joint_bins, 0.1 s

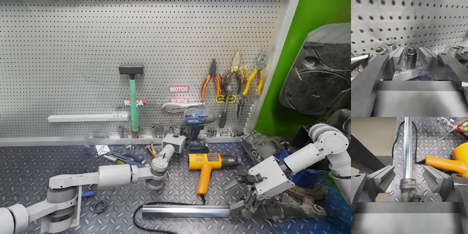R joints 122 -61 -89 -111 78 105 -34, 428 -197 111, 1 62 -78, 100 0 1, 60. L joints 32 99 -15 -43 27 50 -101, 830 -38 97, 92 -27 -28, -29 -96 -1, 31. Torso joints 0. Base. Camera 103 -1 681, 83 0 -56, 0 -100 0

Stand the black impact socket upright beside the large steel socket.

128 128 128 128 128 128 128 206 128 128 128 130 128 127 128 117 128 128 128 128
